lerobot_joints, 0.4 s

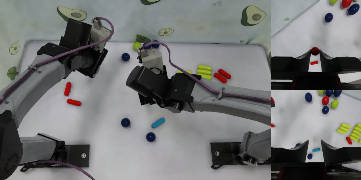R joints 66 94 66 -36 25 43, 197 2 97, 55 19 -81, 29 -96 -3, 49. L joints -20 81 52 -32 5 11, 290 193 84, 42 -25 -87, -54 -84 -2, 33. Camera -52 54 819, 33 -1 -94, -1 -100 0
{"right_j1.pos": 65.7, "right_j2.pos": 93.6, "right_j3.pos": 65.9, "right_j4.pos": -35.5, "right_j5.pos": 25.0, "right_j6.pos": 42.9, "right_grip.pos": 56, "left_j1.pos": -20.4, "left_j2.pos": 81.4, "left_j3.pos": 52.4, "left_j4.pos": -31.8, "left_j5.pos": 4.9, "left_j6.pos": 10.9, "left_grip.pos": 38}

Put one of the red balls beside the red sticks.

{"right_j1.pos": 52.0, "right_j2.pos": 108.3, "right_j3.pos": 83.6, "right_j4.pos": -38.4, "right_j5.pos": 25.3, "right_j6.pos": 42.1, "right_grip.pos": 55, "left_j1.pos": 4.8, "left_j2.pos": 69.7, "left_j3.pos": 44.3, "left_j4.pos": -38.8, "left_j5.pos": 1.7, "left_j6.pos": 5.1, "left_grip.pos": 0}
